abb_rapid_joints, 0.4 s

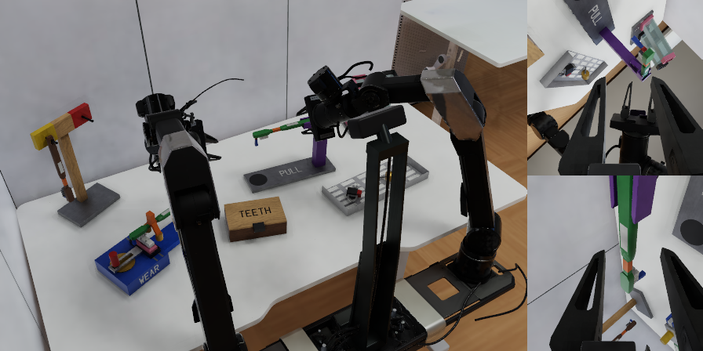R joints 41 108 -94 27 -24 121, 394 -82 185, 76 13 -64, -65 8 -76, 42. L joints -8 112 -104 45 -44 -81, 401 151 187, 30 -75 -59, 73 -23 65, 35. Camera -504 504 922, 68 -36 -65, -48 -88 -1
T_ROB_R: MoveAbsJ [40.8,108.2,-94.2,27.3,-24.1,120.6], vmax, fine, tool0;
T_ROB_R: g_MoveTo 41.7;
T_ROB_L: MoveAbsJ [-8.2,111.6,-103.5,44.7,-44.2,-81.3], vmax, fine, tool0;
T_ROB_L: g_MoveTo 35.3;

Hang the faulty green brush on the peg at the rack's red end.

T_ROB_R: MoveAbsJ [40.5,108.6,-94.7,27.0,-24.3,120.9], vmax, fine, tool0;
T_ROB_R: g_MoveTo 41.0;
T_ROB_L: g_MoveTo 36.5;
